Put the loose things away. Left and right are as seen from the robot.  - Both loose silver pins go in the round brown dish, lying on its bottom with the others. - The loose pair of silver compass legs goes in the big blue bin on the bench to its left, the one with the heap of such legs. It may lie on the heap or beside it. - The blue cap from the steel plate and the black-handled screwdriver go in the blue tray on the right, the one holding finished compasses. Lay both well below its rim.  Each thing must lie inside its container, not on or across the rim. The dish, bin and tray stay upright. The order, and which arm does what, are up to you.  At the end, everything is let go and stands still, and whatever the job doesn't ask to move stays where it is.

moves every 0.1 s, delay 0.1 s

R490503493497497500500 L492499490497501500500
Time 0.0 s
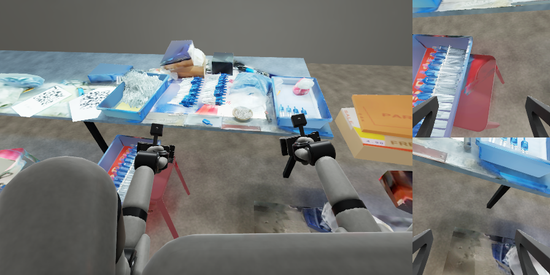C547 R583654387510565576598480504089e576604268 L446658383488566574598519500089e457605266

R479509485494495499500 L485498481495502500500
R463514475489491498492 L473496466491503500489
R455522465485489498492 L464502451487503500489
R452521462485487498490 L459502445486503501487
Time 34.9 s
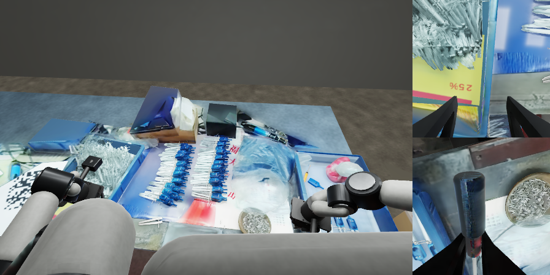C547 R565664306490599499409491541015e616552263 L401653327494594534597513480050e421587233

R533493527504534503490
R534497527503535502490
R535500528503535502490
R537500528504535502490
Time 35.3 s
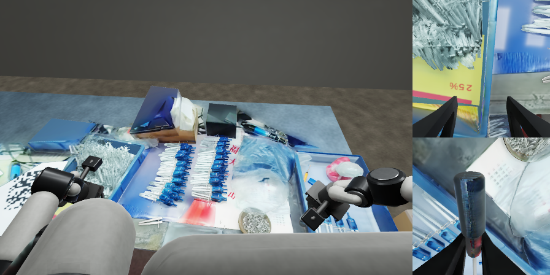C547 R578661317489599508441487580015e618548260 L401653327494594534597513480050e421587233

R536500528504535502490
R535499528503534501490
R533502528504534501490
R527504528505534502490
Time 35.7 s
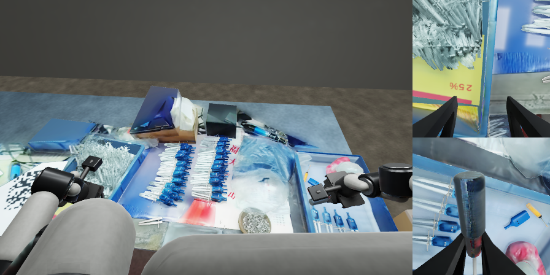C547 R595661327494599516489484598015e618549260 L401653327494594534597513480050e421587233

R518512523504529503490
R514517520503525503490
R509528519502514502490
R505538518502503501490
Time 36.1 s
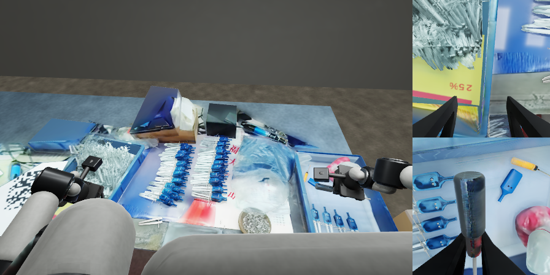C547 R605666336500598521528480594015e616557263 L401653327494594534597513480050e421587233

R498541513
R490540508
R489530508
R490522507
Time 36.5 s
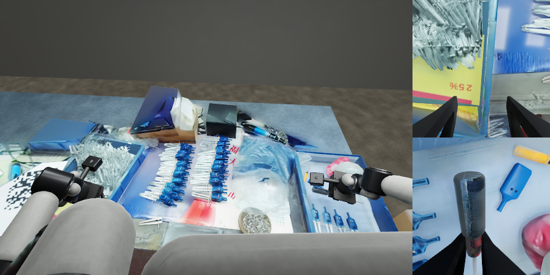C547 R608681339501598522530479593015e609570266 L401653327494594534597513480050e421587233

R493513506
R494507505
R495502505501499501516
R496501504501499501516
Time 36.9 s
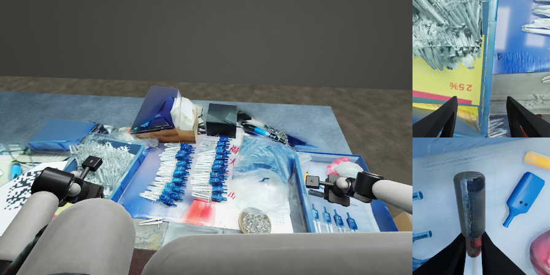C547 R607687340500598522530479593016e606575268 L401653327494594534597513480050e421587233

R496500504501499501514
R496500503
R496500503
R496500503
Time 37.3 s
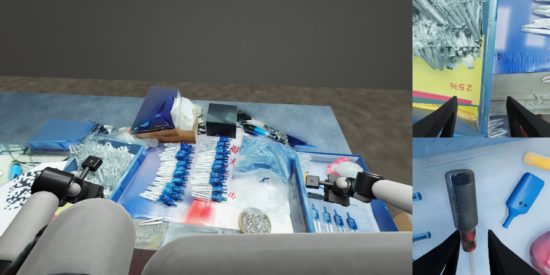C547 R607687341500598522530479593030e606575268 L401653327494594534597513480050e421587233

R497500503
hold
hold
hold
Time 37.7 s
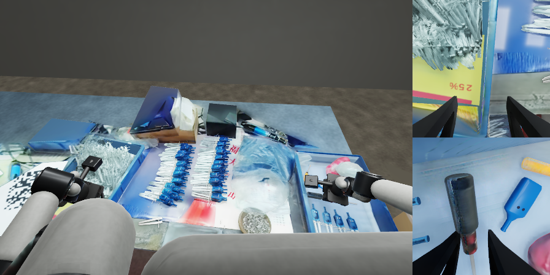C547 R606687341499597522530479593030e605575268 L401653327494594534597513480050e421587233

hold
hold
hold
hold
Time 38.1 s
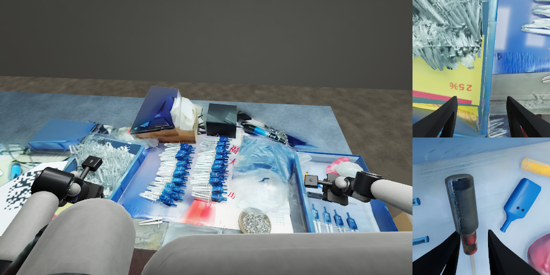C547 R606687341499597522529479593030e606575268 L401653327494594534597513480050e421587233

R500487498 L513503499499502500500
R500474496 L526506498498503500500
R505454491 L545511497496505500495
R513440487500502497500 L555513497496505500495
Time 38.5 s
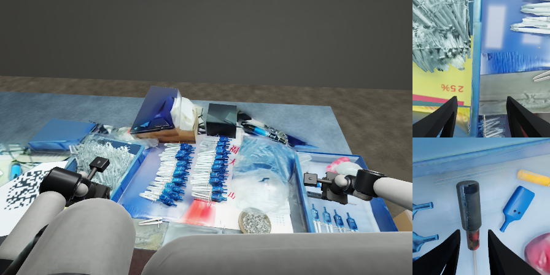C547 R603681340496597522529480594030e609570266 L408655326496595531596512476049e422588233

R517445484503511501500 L562511499497506499494
R518458482507521505500 L560509501497506500500
R517474478507528508507 L561510501497506500494
R514484475507531510507 L561510502497506499500
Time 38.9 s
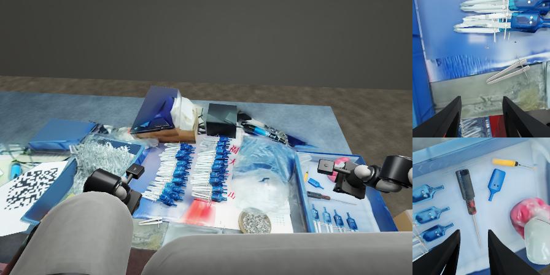C547 R605661336494595530548477584031e618553260 L434662323499597524594509466041e427593236

R511489478506527509506 L562510502497505499494
R510488484506522508500 L561509503497505500500
R508491487505517505500 L561511502497505500495e524512523
R507494489503513503500 L561511503497506500500e526511524
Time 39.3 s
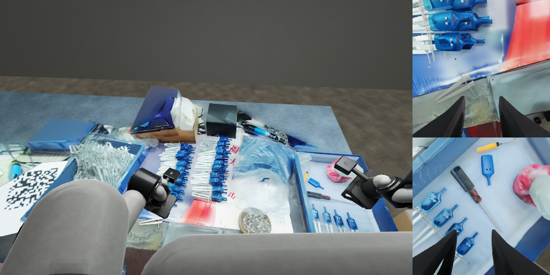C547 R608656329493591541578479559038e620546256 L460667322502598518590506457034e436599243

R503499490500506502500 L562511502496506499494
R502500495 L563510503497506499500
R502499497 L560512502497506499495
R502499497 L558513502497505499500
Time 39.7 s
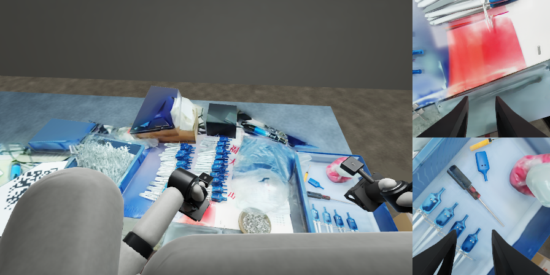C547 R609655327494590543583480553038e621544255 L486674321505599511585502448027e448604252

R502499497 L546516501498503500500
R502500497 L538518500
R500500498 L525517500
L519514499
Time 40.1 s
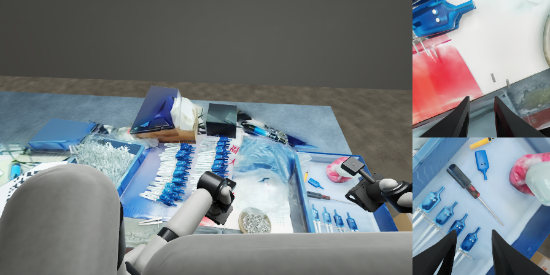C547 R610655327494590543583480553038e621543255 L502681320505600508583500445025e460606256

L510508499
L505503498
L502500501
L502500501
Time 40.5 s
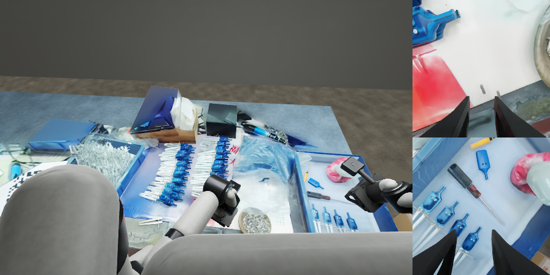C547 R609655327494590542583481553038e621543255 L505684320505600508583500445025e463607257

L502500501
L502500501
hold
hold
hold
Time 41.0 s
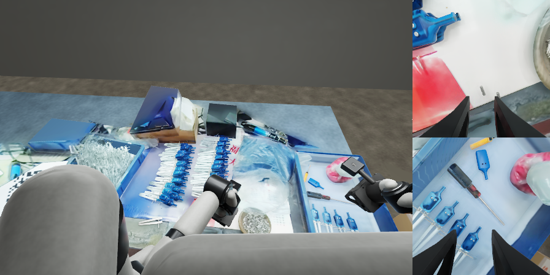C547 R610655327494590542583481553038e621543255 L506684320505600508583500445025e463607257

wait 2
L500502500
L500506500
L500505500
L500505500
L501505501
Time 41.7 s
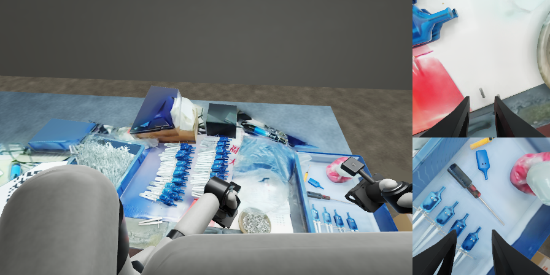C547 R609655327494590542583481553038e621543255 L505686320505600508583501445025e464607257

L500505501
L501504501e504502497
L501505502e505502497
L503505499
